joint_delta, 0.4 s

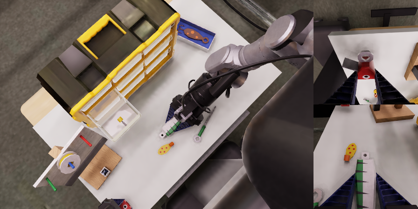R joints -41 -29 98 -46 0 -34 -59, 225 -41 16, 0 80 -60, 100 0 0, 42. L joints -4 59 -51 -94 65 36 -20, 144 258 39, 0 -29 -96, 100 -3 1, 35. Camera 178 82 1016, 14 -14 -98, -71 -71 0

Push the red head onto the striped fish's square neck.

R482413511355476488590458 L601574523394437337558465
